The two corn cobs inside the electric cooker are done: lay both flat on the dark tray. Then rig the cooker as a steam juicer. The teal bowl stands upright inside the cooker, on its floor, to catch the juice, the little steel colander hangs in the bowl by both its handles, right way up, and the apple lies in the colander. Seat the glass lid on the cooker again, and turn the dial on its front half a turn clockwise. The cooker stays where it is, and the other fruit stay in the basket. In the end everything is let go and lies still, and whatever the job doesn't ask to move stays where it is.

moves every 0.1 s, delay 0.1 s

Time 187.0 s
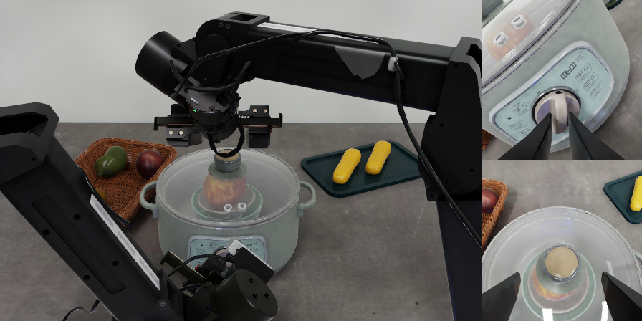C530 R495590413506571570600498493066 L496627386511526596564572473011

L501500499509516559500
L501500499509516559500
L500500499509516559500
L500500499509516559500
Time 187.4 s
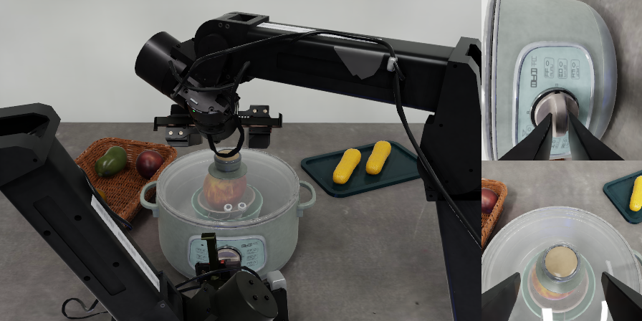C530 R495590413506571571600498493066 L496627386511527596491596474010

L500500500509516559500
L500500500510516559500
L500499499510517559500
L500499499509516559500
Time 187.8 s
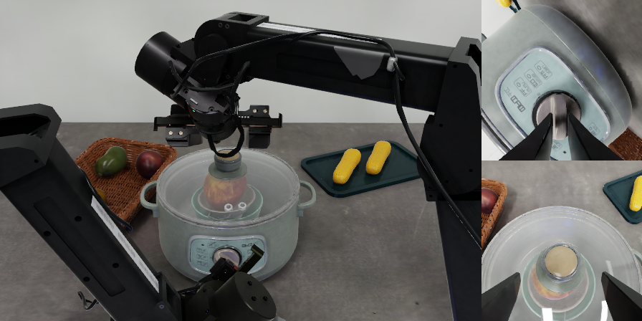C530 R495590413506571571600498493066 L495627386511527596424564491010

L500499499509516559500
L500499499509516559500
L501499499506511538500
L501499499503505517500
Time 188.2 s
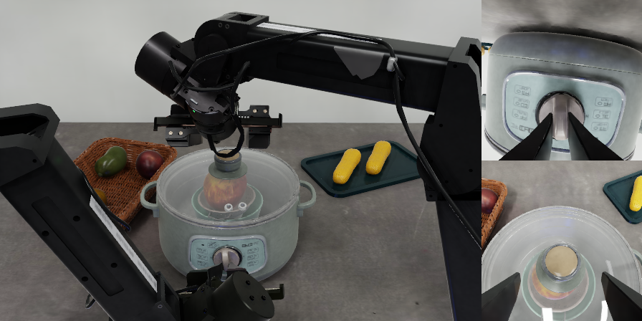C530 R495590413506571571600498493066 L495627386510527596401503510010

L501499499500502504500
hold
hold
hold
